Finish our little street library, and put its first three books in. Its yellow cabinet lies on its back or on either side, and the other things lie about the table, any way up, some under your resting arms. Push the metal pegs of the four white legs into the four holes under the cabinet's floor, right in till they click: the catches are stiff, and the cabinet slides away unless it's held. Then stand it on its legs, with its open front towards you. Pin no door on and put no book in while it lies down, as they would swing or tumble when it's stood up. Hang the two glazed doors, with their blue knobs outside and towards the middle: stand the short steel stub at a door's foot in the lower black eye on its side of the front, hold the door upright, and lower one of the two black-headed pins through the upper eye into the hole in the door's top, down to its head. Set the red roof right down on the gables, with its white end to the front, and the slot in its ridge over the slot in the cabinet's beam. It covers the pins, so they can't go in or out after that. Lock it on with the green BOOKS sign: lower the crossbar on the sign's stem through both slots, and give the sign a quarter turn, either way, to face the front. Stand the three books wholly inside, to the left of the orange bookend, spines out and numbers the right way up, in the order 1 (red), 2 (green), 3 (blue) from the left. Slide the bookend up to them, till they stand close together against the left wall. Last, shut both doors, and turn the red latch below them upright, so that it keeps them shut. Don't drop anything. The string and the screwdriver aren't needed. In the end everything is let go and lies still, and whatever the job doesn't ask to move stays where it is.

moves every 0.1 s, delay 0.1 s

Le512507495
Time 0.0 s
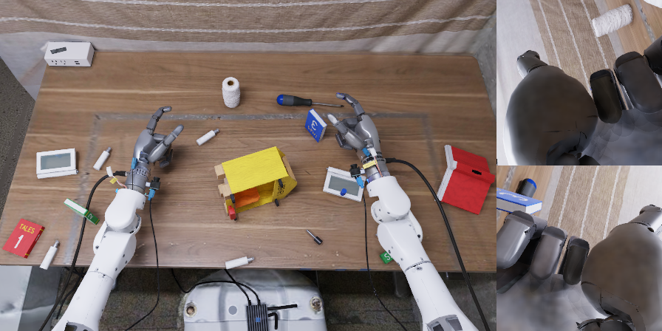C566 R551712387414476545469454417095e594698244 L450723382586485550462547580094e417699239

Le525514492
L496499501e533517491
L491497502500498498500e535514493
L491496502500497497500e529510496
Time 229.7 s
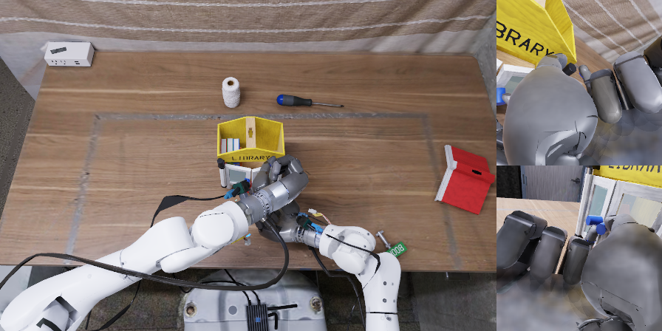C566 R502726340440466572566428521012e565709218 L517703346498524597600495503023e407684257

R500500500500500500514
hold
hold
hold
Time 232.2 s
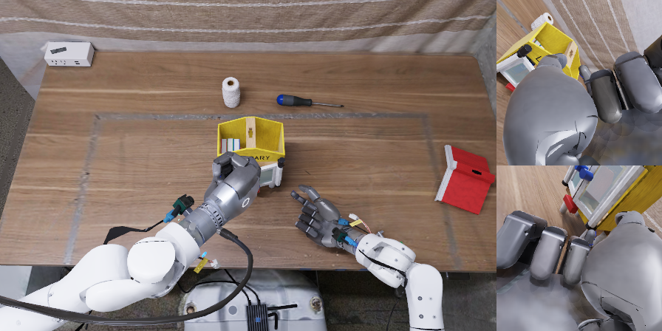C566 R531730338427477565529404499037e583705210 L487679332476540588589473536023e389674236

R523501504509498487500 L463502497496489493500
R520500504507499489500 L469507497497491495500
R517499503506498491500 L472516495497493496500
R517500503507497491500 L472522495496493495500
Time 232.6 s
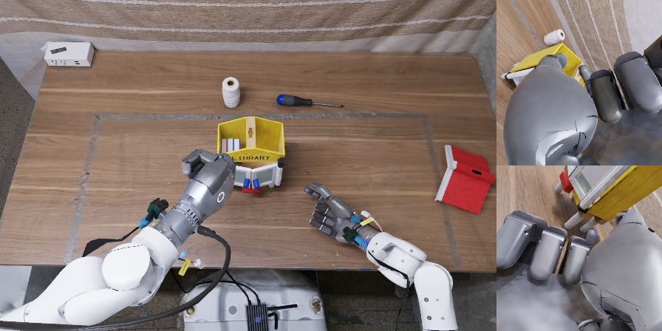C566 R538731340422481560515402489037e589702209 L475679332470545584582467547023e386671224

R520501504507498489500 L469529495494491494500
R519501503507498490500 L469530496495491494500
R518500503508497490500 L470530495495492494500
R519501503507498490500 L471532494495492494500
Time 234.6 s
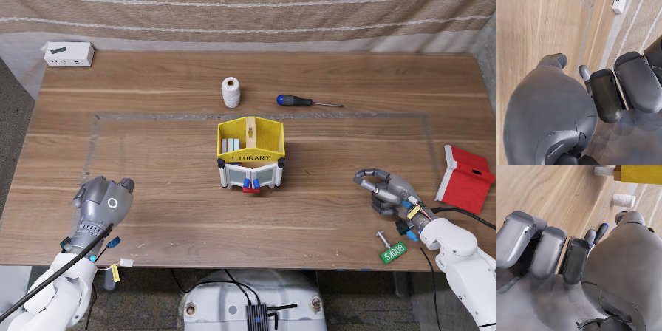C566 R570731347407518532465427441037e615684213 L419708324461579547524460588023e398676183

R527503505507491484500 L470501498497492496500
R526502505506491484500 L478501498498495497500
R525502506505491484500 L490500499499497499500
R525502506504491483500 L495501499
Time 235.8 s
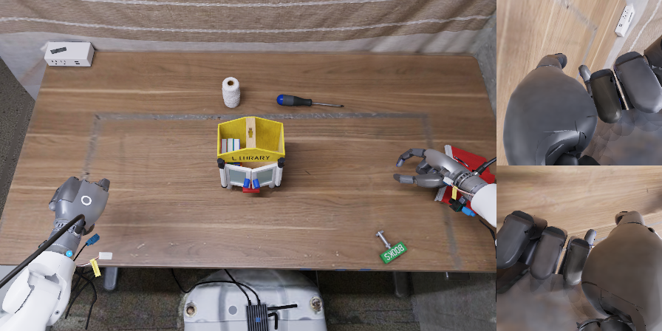C566 R598733353434575505459470414037e627665228 L410708323461582541514461591023e399677182

R524499506499493481500
R522499506498494482500e501495511
R522500506498494482500e499500510
R520497508499494483500
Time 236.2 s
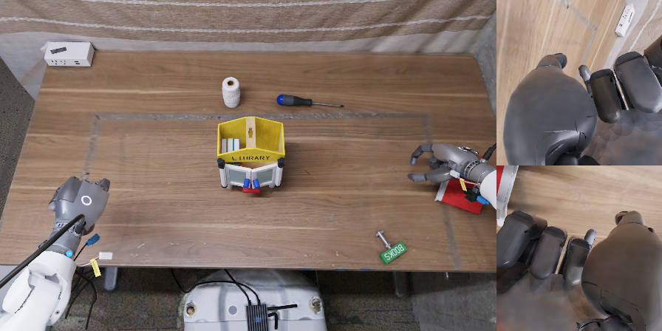C566 R608734355456590498461479410037e628660233 L410708323461582541514461591023e399677182

R521496508499493482500
R521498507498493481500
R520499506498494482500e498504510
R519499506498495482500e496509509
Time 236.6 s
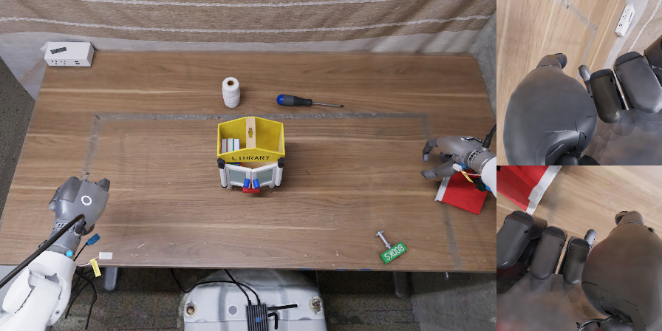C566 R618734357483598493465488407037e628658237 L410708323461582541514461591023e399677182

R517498507497496483500
R517497508497497482500
R517498507496498482500
R517499506496499482500e494510514
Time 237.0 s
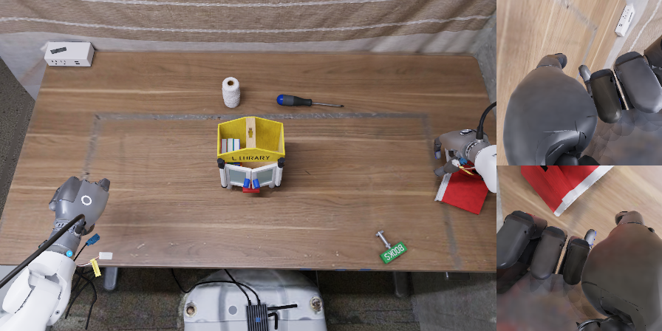C566 R627734359510599488467492406037e627660242 L410708323461582541514461591023e399677182

R516499507496499482500e492513515
R514500507496499483500
R515500507496500482500
R516501507496500482500
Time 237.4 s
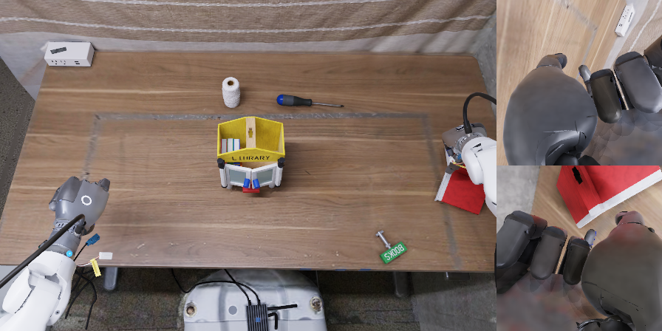C566 R636733361538591483465497406037e624663247 L410708323461582541514461591023e399677182

R514503506496499483500
R514504504496499486500
R510505502497500491500
R508505501498500494500
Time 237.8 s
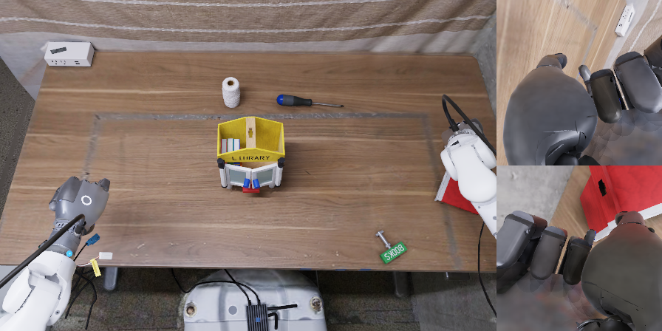C566 R641734363556581480466500406037e622666252 L410708323461582541514461591023e399677182

R508506500498500495500
R508506499498500495500
R506506499499500496500
R503504500
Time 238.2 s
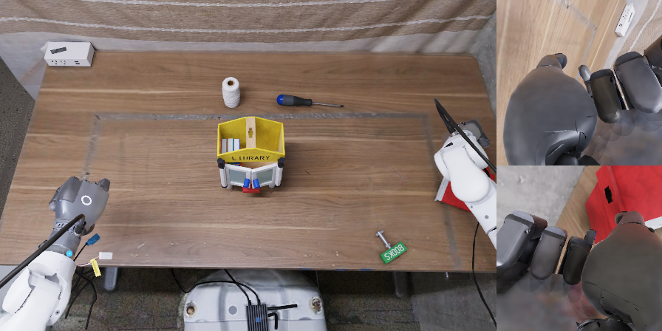C566 R644736363561576479466501406037e621667253 L410708323461582541514461591023e399677182

R504504499
R505505499499500499500
R506506498
R503504499
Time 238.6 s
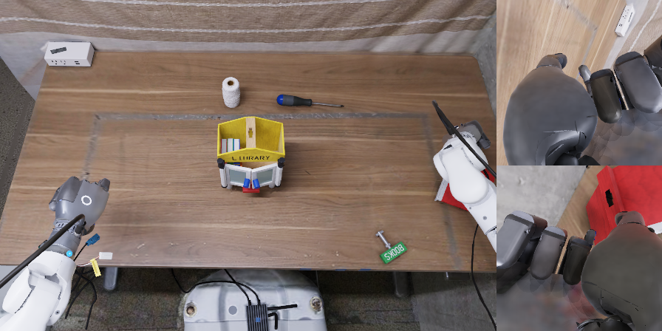C566 R646737362562575478466501406037e620667253 L410708323461582541514461591023e399677182

R501502500
hold
hold
R505508497
R509514495500501499500
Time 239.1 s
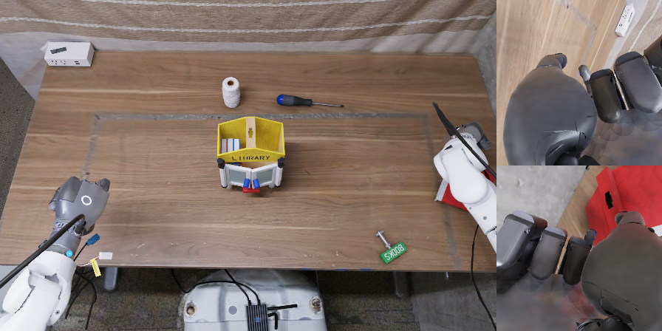C566 R646738363562575479467501406037e620668253 L410708323461582541514461591023e399677182

R512516492
R507512494
R506509495
R506508497
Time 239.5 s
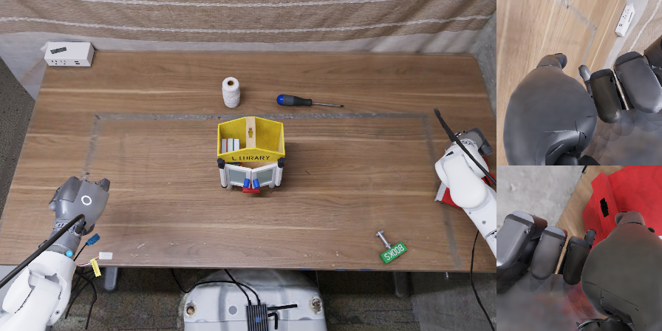C566 R650743361563575478466501406037e620669252 L410708323461582541514461591023e399677182

R507508496
R506507496
R504507497
R505506497
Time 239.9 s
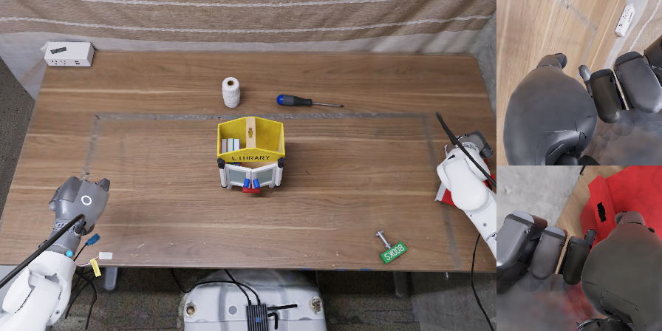C566 R652745360563575478466501406037e620669252 L410708323461582541514461591023e399677182

R505506497
R504505497
R502503498
R501502499
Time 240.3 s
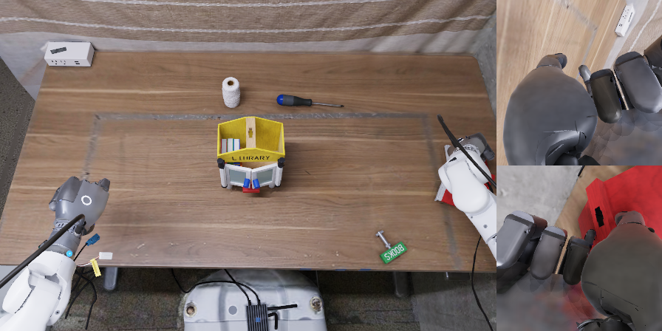C566 R653746359563575478466501406037e620669252 L410708323461582541514461591023e399677182

hold
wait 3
R500500500500500500461
R500500500500500500461
R500500500500500500483
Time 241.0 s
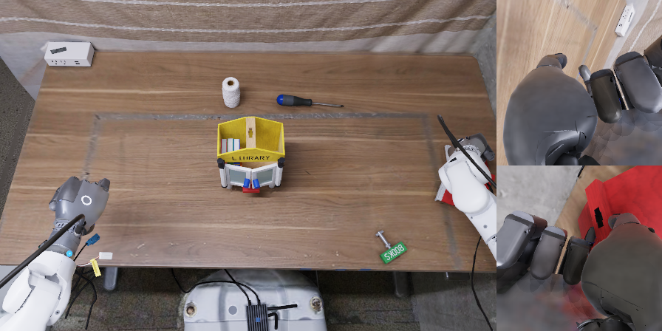C566 R653747359563575478465501406020e620669251 L410708323461582541514461591023e399677182

R500500500500500500483
R500500500500500500483
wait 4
R494488502500498501490
R488476504501496501490
R479471510502492501490
R473474513502490501490
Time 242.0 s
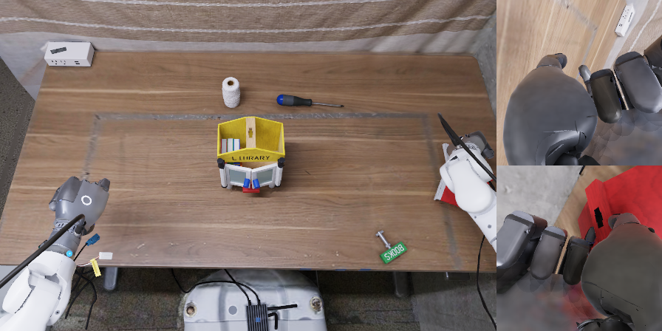C566 R649741360563576481470501405020e622667250 L410708323461582541514461591023e399677182

R476483510501491501490
R475486510502491501490
R471487512502489502490
R465487513502488502490
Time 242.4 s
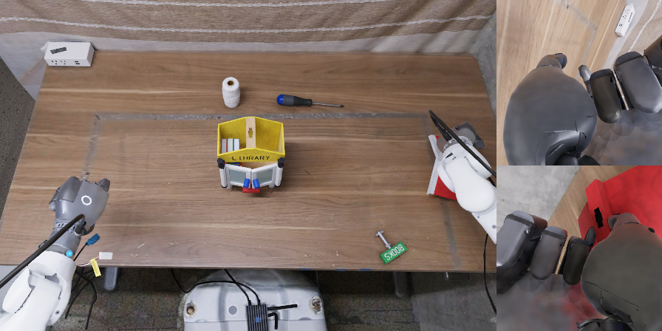C566 R637736364562578491484502401020e624664249 L410708323461582541514461591023e399677182

R478489509502492501490
R477489509502492501490
R472488509502490501490
R465486511502488502490e499502498
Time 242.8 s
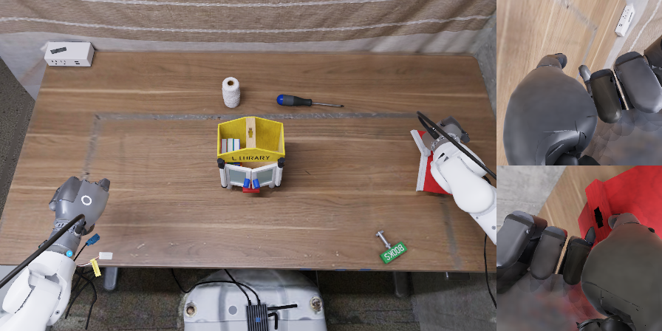C566 R626733367561579500496503400020e624663248 L410708323461582541514461591023e399677182

R477489508501492501490e499504498
R477488508502492501490
R471486509503490501490
R465484509503488501490
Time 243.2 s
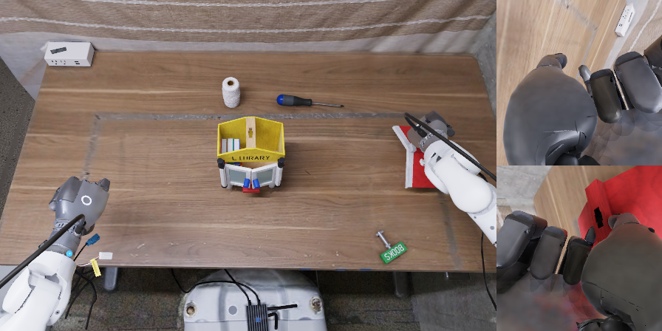C566 R616729370559580510509505401020e624663248 L410708323461582541514461591023e399677182

R477489506501492501490
R477487506501492501490
R472482508502491500490
R466480509503489501490e498503502
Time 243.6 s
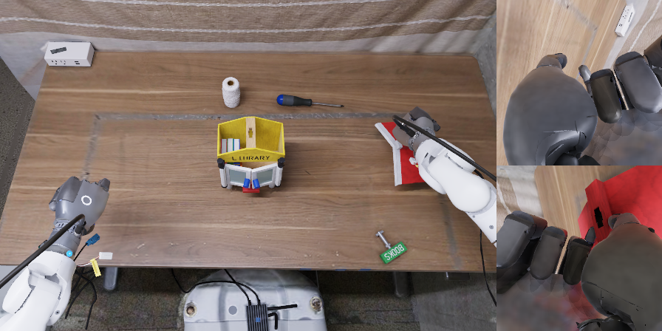C566 R605725371556581518521506403020e624663248 L410708323461582541514461591023e399677182

R477485507503492501490e498504501
R473479506503490501490
R462470506503487500490
R453458507503484500490
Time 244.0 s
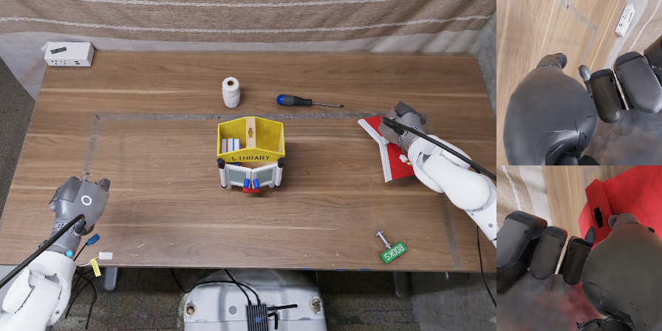C566 R592719372552581528536509407020e624662250 L410708323461582541514461591023e399677182

R455453507504485500490
R457451507504485500490
R457452506504485500490
R456452505504485500490
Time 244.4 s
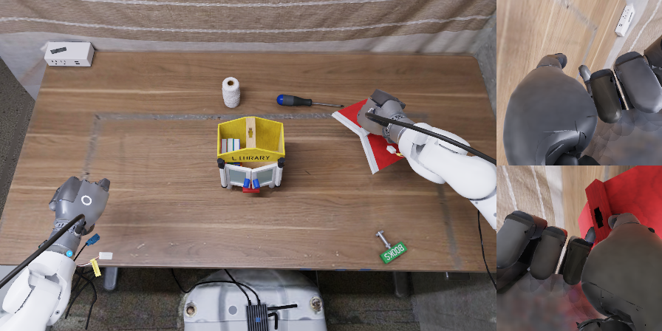C566 R575703373544580540554512417020e624659254 L410708323461582541514461591023e399677182

R456453503504485500490
R456453501504485499490
R457452500504485499490
R456454499504484499490
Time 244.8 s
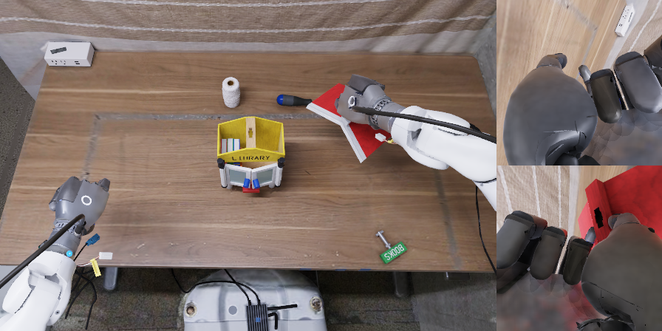C566 R557686372534579551570514430020e621656262 L410708323461582541514461591023e399677182

R457456499504484498490
R460468498503485498490
R464478497503487498490
R470486496502489498490
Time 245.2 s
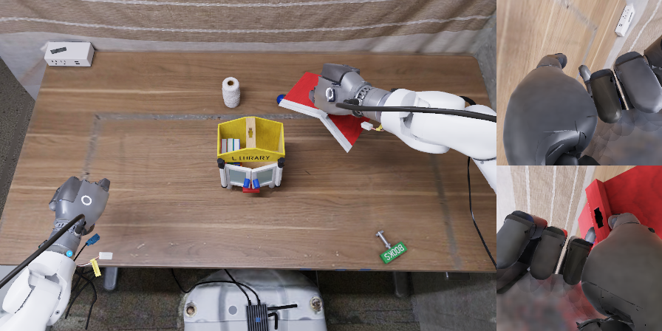C566 R541674371525576560584515447020e617653270 L410708323461582541514461591023e399677182

R469494495502488498490
R467499495502487498490
R467503493502488498490
R468505492502488497490
